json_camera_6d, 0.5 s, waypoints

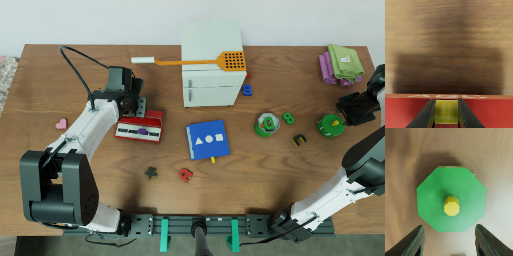R 543 -38 759, 17 30 94, 28 90 -33, 41. L -199 -76 764, 4 -5 100, 99 13 -3, 18. Camera 794, 1 -34 -94
{"right": {"position": [0.543, -0.038, 0.759], "rotation": [0.945, -0.321, -0.068, 0.281, 0.899, -0.335], "gripper": 0.041}, "left": {"position": [-0.199, -0.076, 0.764], "rotation": [0.124, -0.991, -0.055, 0.992, 0.126, -0.031], "gripper": 0.018}}

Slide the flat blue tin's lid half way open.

{"right": {"position": [0.470, -0.042, 0.749], "rotation": [0.717, -0.676, 0.169, 0.688, 0.650, -0.322], "gripper": 0.042}, "left": {"position": [-0.199, -0.073, 0.764], "rotation": [0.124, -0.991, -0.050, 0.992, 0.126, -0.031], "gripper": 0.040}}
